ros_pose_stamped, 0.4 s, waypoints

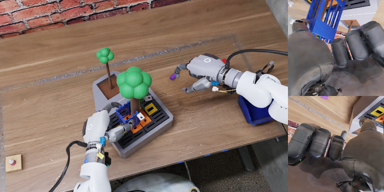R 504 -196 178, 14 34 -93, -98 -6 -17, 39, tips -60 -141 231, -58 -190 232, -26 -148 133, -5 -150 127, 11 -158 120. L 445 27 171, 24 -63 -74, 93 36 0, 50, tips -78 139 218, -78 202 218, -34 149 119, -15 153 120, 4 157 115. Camera 37 86 1112, 44 -13 -89, -29 -96 0
right_pose: {position: {x: 0.5044, y: -0.1960, z: 0.1778}, orientation: {x: -0.726, y: 0.662, z: 0.064, w: 0.178}}
right_gripper: {position: 0.0388}
right_thumb: {thumb_x: -0.0599, thumb_y: -0.1412, thumb_z: 0.2312}
right_index: {index_x: -0.0576, index_y: -0.1903, index_z: 0.2322}
right_middle: {middle_x: -0.0264, middle_y: -0.1479, middle_z: 0.1329}
right_ring: {ring_x: -0.0051, ring_y: -0.1499, ring_z: 0.1272}
right_little: {little_x: 0.0114, little_y: -0.1582, little_z: 0.1205}
left_pose: {position: {x: 0.4448, y: 0.0269, z: 0.1709}, orientation: {x: 0.525, y: 0.770, z: -0.205, w: 0.298}}
left_gripper: {position: 0.0505}
left_thumb: {thumb_x: -0.0780, thumb_y: 0.1391, thumb_z: 0.2184}
left_index: {index_x: -0.0783, index_y: 0.2016, index_z: 0.2184}
left_middle: {middle_x: -0.0336, middle_y: 0.1487, middle_z: 0.1194}
left_ring: {ring_x: -0.0145, ring_y: 0.1533, ring_z: 0.1197}
left_little: {little_x: 0.0039, little_y: 0.1572, little_z: 0.1145}

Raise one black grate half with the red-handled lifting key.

right_pose: {position: {x: 0.5127, y: -0.3113, z: 0.1630}, orientation: {x: -0.528, y: 0.810, z: 0.090, w: 0.238}}
right_gripper: {position: 0.0406}
right_thumb: {thumb_x: -0.0596, thumb_y: -0.1419, thumb_z: 0.2311}
left_pose: {position: {x: 0.4729, y: 0.0913, z: 0.1749}, orientation: {x: 0.524, y: 0.772, z: -0.199, w: 0.301}}
left_gripper: {position: 0.0048}
left_thumb: {thumb_x: -0.0776, thumb_y: 0.1389, thumb_z: 0.2185}
left_index: {index_x: -0.0779, index_y: 0.2007, index_z: 0.2184}
